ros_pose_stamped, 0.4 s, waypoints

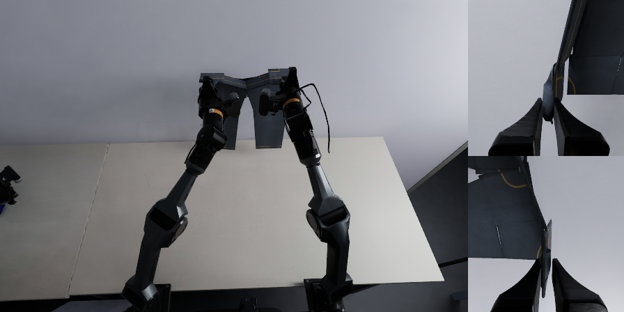R 559 -167 498, 98 0 -19, 19 1 98, 12. L 561 75 495, 100 -1 1, 1 2 -100, 11. Camera -109 21 1079, 56 -2 -83, -3 -100 0
right_pose: {position: {x: 0.5586, y: -0.1669, z: 0.4979}, orientation: {x: 0.542, y: 0.547, z: 0.448, w: 0.454}}
right_gripper: {position: 0.0119}
left_pose: {position: {x: 0.5607, y: 0.0748, z: 0.4945}, orientation: {x: -0.492, y: 0.503, z: -0.500, w: 0.505}}
left_gripper: {position: 0.0115}

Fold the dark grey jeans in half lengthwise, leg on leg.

right_pose: {position: {x: 0.5592, y: -0.1667, z: 0.4990}, orientation: {x: 0.545, y: 0.545, z: 0.451, w: 0.450}}
right_gripper: {position: 0.0000}
left_pose: {position: {x: 0.5601, y: 0.0745, z: 0.4943}, orientation: {x: -0.494, y: 0.503, z: -0.502, w: 0.501}}
left_gripper: {position: 0.0000}
